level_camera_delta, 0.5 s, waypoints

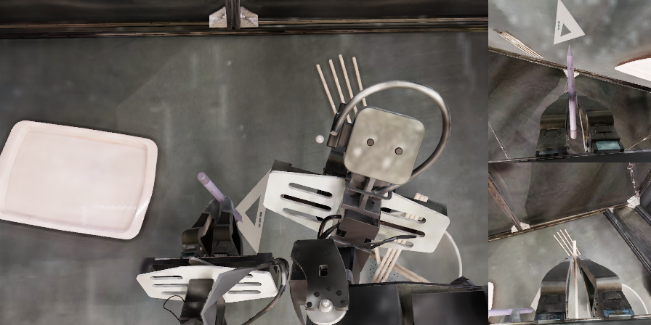R 116 483 162, 25 56 79, 96 -2 -28, 3. L -28 597 127, 13 50 86, -95 30 -3, 8. Camera 703, 0 96 29, 100 0 0

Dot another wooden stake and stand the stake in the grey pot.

R561463456532504491497 L500500500500500500492
